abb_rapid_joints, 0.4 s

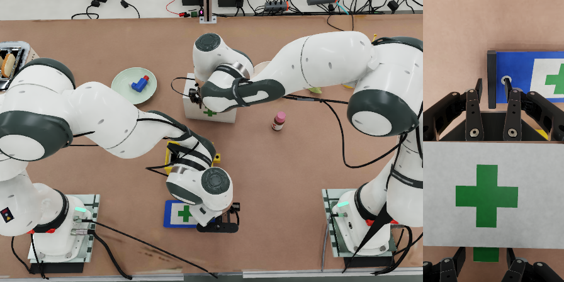R joints 62 25 -6 -107 -2 133 65, 372 4 135, 7 0 -100, -14 -99 -1, 60. L joints -55 27 -33 -128 30 152 71, -6 -25 37, 0 -5 -100, 5 100 -5, 40. Camera -231 7 1070, 44 -1 -90, -3 -100 0
T_ROB_R: MoveAbsJ [61.6,24.7,-6.4,-106.5,-1.7,133.2,64.7], vmax, fine, tool0;
T_ROB_R: g_MoveTo 60.2;
T_ROB_L: MoveAbsJ [-54.9,27.2,-32.9,-128.4,30.0,151.7,71.3], vmax, fine, tool0;
T_ROB_L: g_MoveTo 39.8;

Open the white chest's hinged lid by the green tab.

T_ROB_R: MoveAbsJ [61.6,24.7,-6.4,-106.5,-1.7,132.9,64.7], vmax, fine, tool0;
T_ROB_R: g_MoveTo 56.5;
T_ROB_L: MoveAbsJ [-54.6,26.9,-33.3,-128.4,29.5,151.5,71.7], vmax, fine, tool0;
T_ROB_L: g_MoveTo 39.6;
